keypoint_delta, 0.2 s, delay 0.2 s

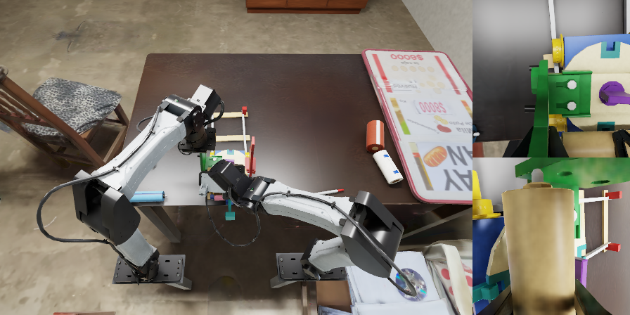R -18 716 364, -24 69 68, 1 -70 71, 36. L -99 646 418, 1 96 27, 100 -1 -3, 8. Camera 843, 1 86 51, 100 -2 0

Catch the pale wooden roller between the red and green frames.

R499502505501475526501525475 L500500500492500500508500500
